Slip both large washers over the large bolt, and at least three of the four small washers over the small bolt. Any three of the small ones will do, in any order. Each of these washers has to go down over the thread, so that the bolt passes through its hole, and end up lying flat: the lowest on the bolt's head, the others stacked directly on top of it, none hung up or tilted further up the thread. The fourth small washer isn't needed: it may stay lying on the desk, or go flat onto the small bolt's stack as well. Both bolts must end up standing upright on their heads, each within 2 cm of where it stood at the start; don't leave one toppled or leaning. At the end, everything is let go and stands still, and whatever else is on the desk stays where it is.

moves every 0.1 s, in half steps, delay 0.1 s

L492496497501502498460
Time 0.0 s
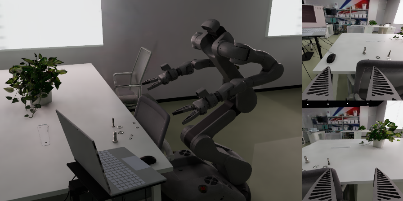C520 R489662768411535471469501595118e650617802 L535670649413539470467500594119e689614699

L483490494499502497460
L464480494499506496460
L451474489498508493467
L428464493498512489476
L410458495497516486494
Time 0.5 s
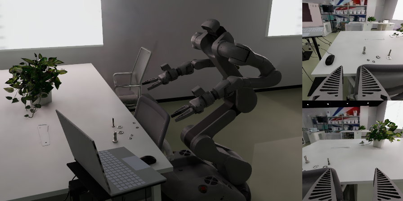C520 R489662768411535471469501595118e650617802 L528668647414544473471502596045e683626692

L394456500495522483500e287686341
L382458502491526490500e313612299
L413462499493518491500e369528290
L452474491494508487500e407480308
L439484499493512478500e361450278
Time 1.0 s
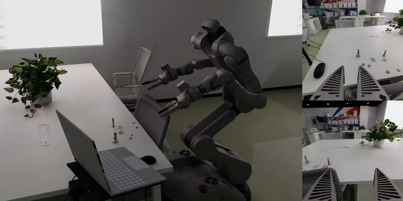C520 R489662768411535471469501595118e650617802 L511663649416551483483504598042e655649663

L411488506490520469500e318388231
L386492510486528461500e287304199
L370496507485532454500e255254211
L371514486479528446500e233240260
L376524449473520444500e232258334
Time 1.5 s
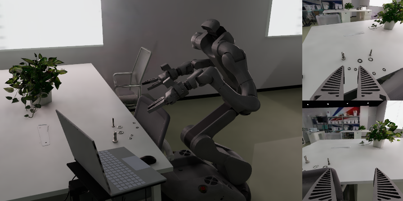C520 R489662768411535471469501595118e650617802 L494664667420560503506503600042e630638632

L376528432472516448500e245298405
L371528439475518451500e255334459
L371530462476522453500e263366502
L371528492481528459500e277354529
L381530525486532463500e299346551
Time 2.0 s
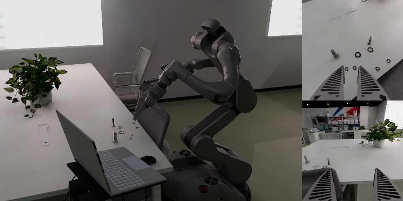C520 R489662768411535471469501595118e650617802 L476679668446584508527508596042e586611617

L391528527485532469500e324350577
L408522526490528475500e356378593
L425530532494526476500e377396613
L442534532495522479500e395412622
L443528528495520483500e409428631
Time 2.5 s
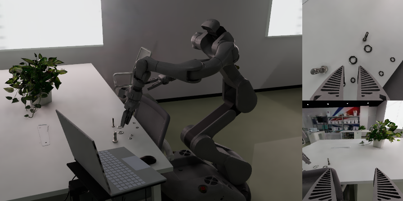C520 R489662768411535471469501595118e650617802 L461694676473596512550504587042e552587634

L450510522495516490500e435454615
L460504522498512495500
L479506516499506496500
L486504510
L492500506
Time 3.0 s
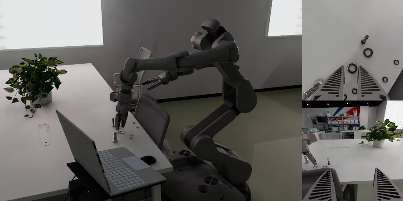C520 R489662768411535471469501595118e650617802 L454699679483598512558500581042e539579655

L496500501
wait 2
L499504502
L499510504
L501516504
L499518504
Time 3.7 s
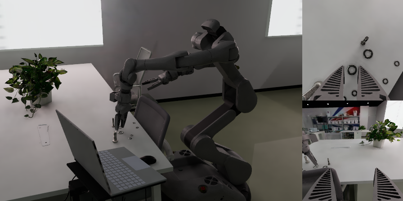C520 R489662768411535471469501595118e650617802 L453700680483598512558500581042e538579657

L499518504
L499516502
L500514500e496500511
L498512499e495498513
L491500501
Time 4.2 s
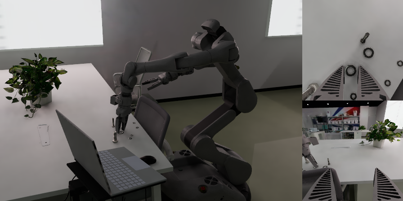C520 R489662768411535471469501595118e650617802 L454704681484598511558500581042e538581658

L495502502
hold
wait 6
L500502500
L500504500
hold
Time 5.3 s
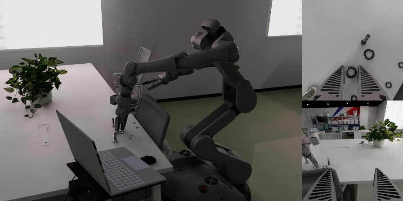C520 R489662768411535471469501595118e650617802 L453705681483598512558501581042e537581659

hold
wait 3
L499502497
hold
hold
hold
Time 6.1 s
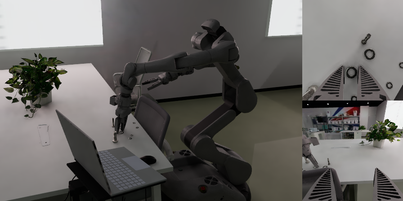C520 R489662768411535471469501595118e650617802 L453705681483598512558500581042e537581660

hold
L502502501
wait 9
L502502501500502500495
L502502501500502500495
L501502498500500500494
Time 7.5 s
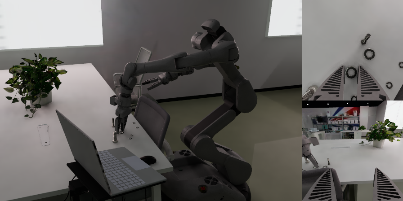C520 R489662768411535471469501595118e650617802 L453705681483598512559500581039e537581659

L501502496498500499494
L501500496498500499495
L501498496498500499494
L501498496500500500494
L501498496500500500495
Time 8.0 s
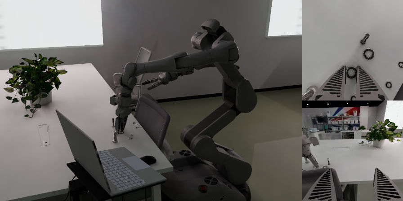C520 R489662768411535471469501595118e650617802 L453705681483598512559500581032e537581659

L499498496500500500495
L499498496498498499507
L499498496
hold
hold
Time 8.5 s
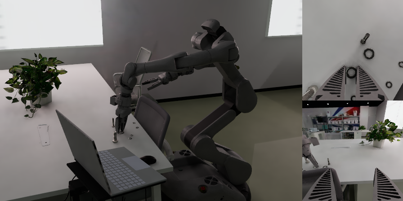C520 R489662768411535471469501595118e650617802 L453705681483598511559501581031e537581660

hold
hold
hold
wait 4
L501488498
L499478496502498501500
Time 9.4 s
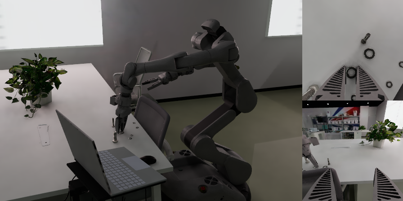C520 R489662768411535471469501595118e650617802 L453705680484598511559501581031e538580659

L499460480503496503500
L498450463503494503500
L496438435502492505500
L491434418502492505500
L491440407502490505500
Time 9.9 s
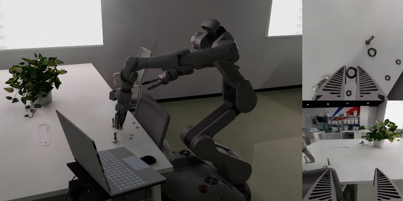C520 R489662768411535471469501595118e650617802 L453693673480597513555500584031e541575651

L487450406502490507500
L485466418502494507500
L484478426501494504500
L484494445
L482506462501496503500
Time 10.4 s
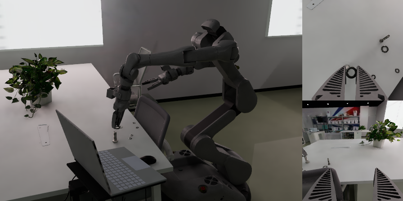C520 R489662768411535471469501595118e650617802 L450684653476596513549500587031e545570644

L486512485
L496516494
L499512502
L500508500
L501506498
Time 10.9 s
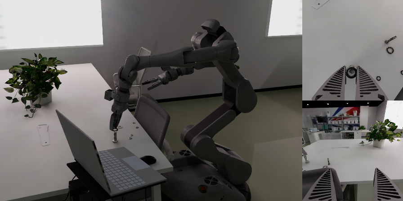C520 R489662768411535471469501595118e650617802 L447686650475596513547500588031e544571646

L501506498
L501506498
L503504499
hold
hold
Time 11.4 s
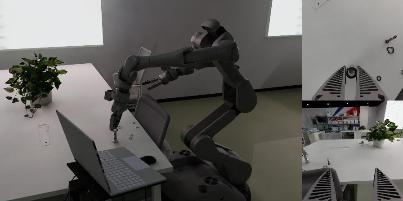C520 R489662768411535471469501595118e650617802 L448686650475596513548500588031e544572646

hold
L498504499
L499506502
L499506502
L499506504
L499506504
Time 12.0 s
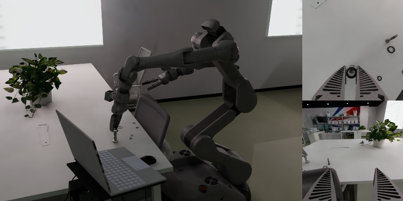C520 R489662768411535471469501595118e650617802 L448687650475596513548500588031e543572646

L499506502
L497504501
L497504501
L497504501
L500504500
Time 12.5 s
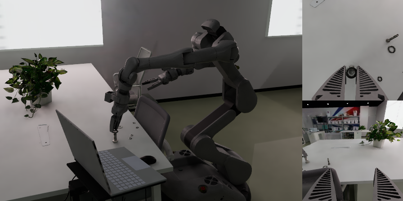C520 R489662768411535471469501595118e650617802 L448689650475596513548500588031e543573646

L500506500
L500510500
L502518501
L498518499
L497522501
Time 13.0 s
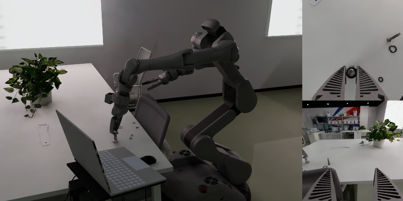C520 R489662768411535471469501595118e650617802 L448691650475596513548500588031e543574646

L500524500
L502528501
L500528500
L500526500
L500522500
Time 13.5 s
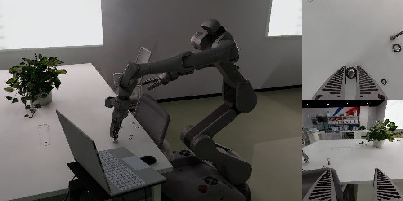C520 R489662768411535471469501595118e650617802 L448697650475596513548500588031e542578647

L498518499
L498516499
L499512502499500502514e502508494
L501506503500500500508e503504492
L503502503
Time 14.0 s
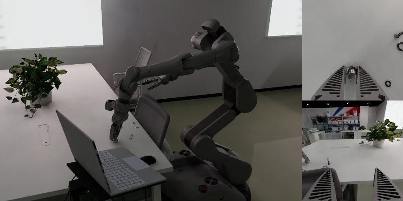C520 R489662768411535471469501595118e650617802 L447701650474596513548501588038e542580648

L504504499
hold
hold
hold
hold
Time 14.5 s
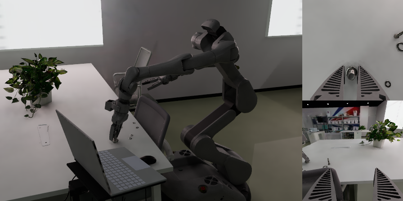C520 R489662768411535471469501595118e650617802 L447701650475596513548501588039e542580647

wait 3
L502488501501500503508
L503478499501500503508
L504454495502500505505
L501436496504500508500
L506412502504502508500
L507398509504502508500
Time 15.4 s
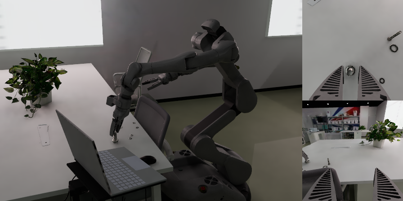C520 R489662768411535471469501595118e650617802 L449692651472595515549500587046e547576640

L505422551504500508500
L506458585504500508500
L510506608504502506500
L512538608504502506500
L514558609505502504500
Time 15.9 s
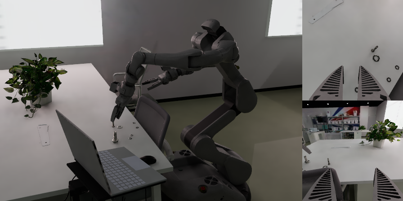C520 R489662768411535471469501595118e650617802 L448680668465592518549502587046e552574633

L513564613505504504500
L507562605505504504500
L506558596505502504500
L504550578503502503500
L504544567503502503500
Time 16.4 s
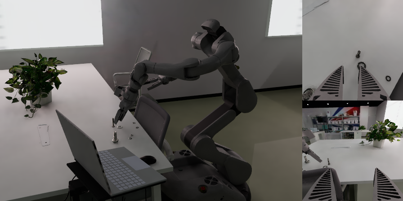C520 R489662768411535471469501595118e650617802 L450694691461590521550501587046e549586636

L501536549
L504532537503502503500
L501522520
L499516508
L497506501
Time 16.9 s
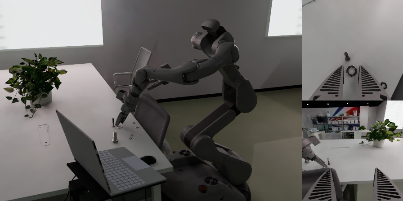C520 R489662768411535471469501595118e650617802 L451701699460589523551501586046e548592638

hold
hold
hold
L497504501
L499508504
L499508502
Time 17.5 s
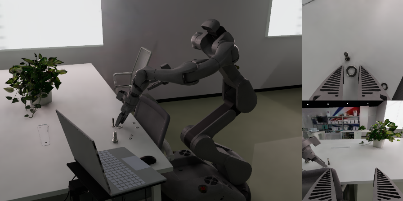C520 R489662768411535471469501595118e650617802 L450702700460589523551501586046e548593639

L497508501
L498508499
L499508502
L499506502
L499504502
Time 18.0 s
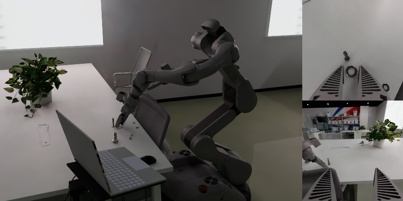C520 R489662768411535471469501595118e650617802 L450704700460589522551501586046e548594639

hold
L499502502
hold
hold
hold
hold
L500502500
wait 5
L498502499500500500495
L498502499500500500495
L501498498500500500494
L499498496500500500494
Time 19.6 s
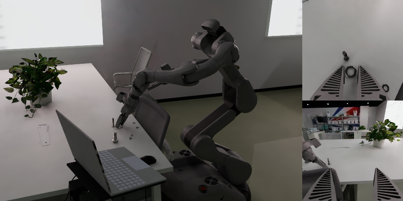C520 R489662768411535471469501595118e650617802 L450705700460589523551501586041e548594639

L501496496500500500495
L501496496500498500494
L501496498500500500494
L502498501500500500494
L503500499500500500494
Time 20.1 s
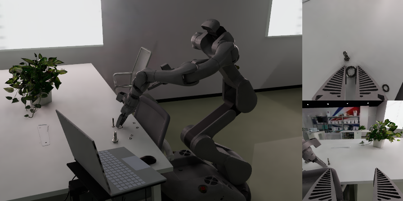C520 R489662768411535471469501595118e650617802 L450704700460588523551501586029e548594639

L501498498500500500494
L501498498500500500495
L500498500500500500495
L500498500500500500507
hold
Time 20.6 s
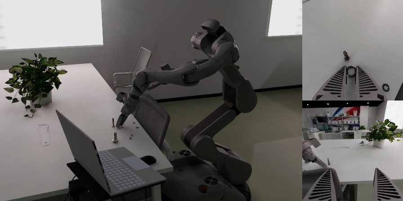C520 R489662768411535471469501595118e650617802 L450704700460589523551501586027e548594639

hold
hold
L501490496
L500480494
L500468477499498502500
L498460463501496503500
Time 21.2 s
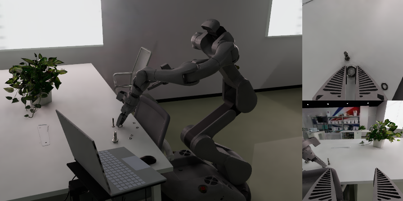C520 R489662768411535471469501595118e650617802 L451702699459588523551501586027e549592637

L500454436501494503500
L501452420501494503500
L502454405501494504500
L498456397501494504500
L495460390502494505500
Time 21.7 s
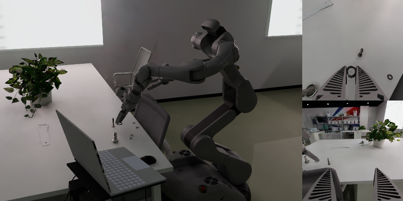C520 R489662768411535471469501595118e650617802 L451691683456587523547501588027e556587628

L493464389502494505500
L495472396501494504500
L492478404500494506500e535498474
L491488418501494504500e528506482
L496504433
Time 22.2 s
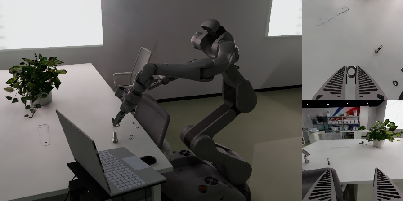C520 R489662768411535471469501595118e650617802 L450683659452585522544501590027e565582620

L493512453502496501500
L489512464
L492514480
L495514490
L496508499
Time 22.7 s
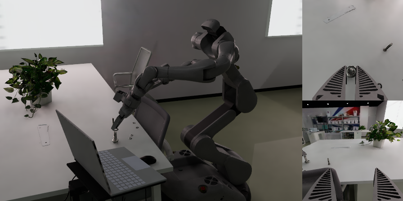C520 R489662768411535471469501595118e650617802 L448685650451584522541500591027e567583619

L498506499
L500504500
L500504500
L500504500
L500504500
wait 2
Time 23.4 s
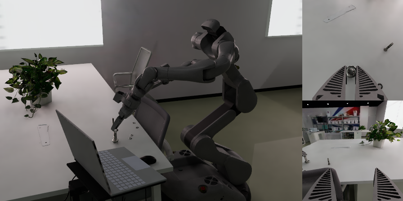C520 R489662768411535471469501595118e650617802 L448686650451584522542501591027e567584620

hold
L497504501
L497506501
L497506501
L499506502
L499506502
L500506500
L499506497
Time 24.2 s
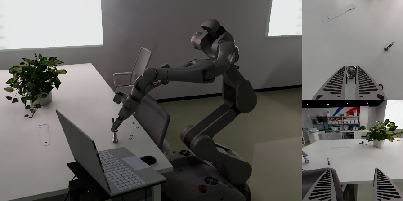C520 R489662768411535471469501595118e650617802 L448687650451584522542501591027e566584620

L499506497
L500506500
L502508501
L503512499
L504516499
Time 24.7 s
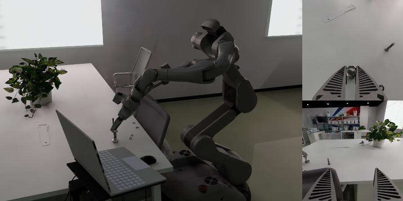C520 R489662768411535471469501595118e650617802 L447687650450584522542501591027e566585620

L506522500
L507526498
L510534497
L514542497
L520552492
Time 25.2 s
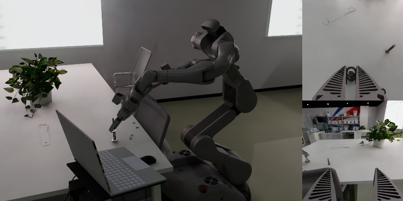C520 R489662768411535471469501595118e650617802 L445688651448583523542501591028e566586620

L525558490498498495500
L500500500500500500500
L500500500500500500500
L503502499
L503500499
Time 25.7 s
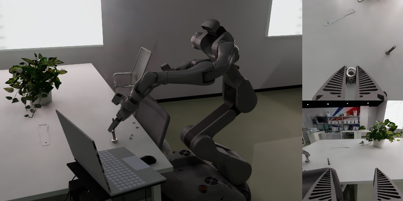C520 R489662768411535471469501595118e650617802 L443688652447581524542501591028e566587620

L503500497
L503500497
L503500497
L505500498
L508500496
L508500494
L508500494
L510500495
L512500496
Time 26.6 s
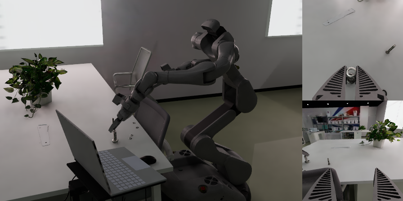C520 R489662768411535471469501595118e650617802 L445688651447582523543502590028e567587620

L510500497
L509498499
L510498497
L510498497
L507500498
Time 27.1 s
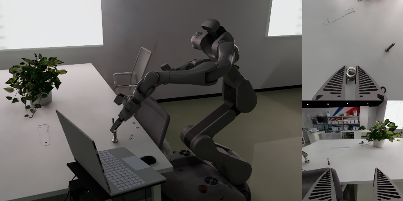C520 R489662768411535471469501595118e650617802 L447688650447582523543502590028e569586618

L504500499
L504498499
hold
hold
hold
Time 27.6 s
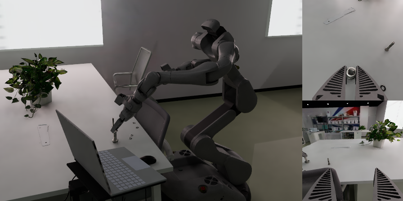C520 R489662768411535471469501595118e650617802 L448688650447582523543502590028e570586618

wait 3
L500502500502500501500
L501502498503500503500
L500502500506500508500
L500502500505500510500
L503506499506500513500
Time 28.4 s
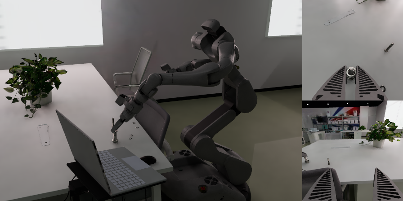C520 R489662768411535471469501595118e650617802 L448688650445579525542501591028e572588616

L503506499507500515500
L503510497507500515500
L501510496507500515500
L501514496506500513500
L501516498504500512500
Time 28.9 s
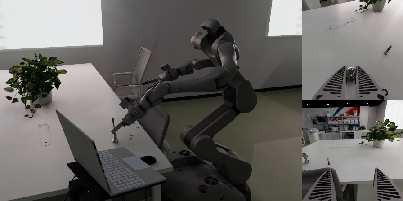C520 R489662768411535471469501595118e650617802 L448690650435570530542500591028e580592613

L502518501503500510500
L501520498502500507500
L501520498
L501522498
L500522500
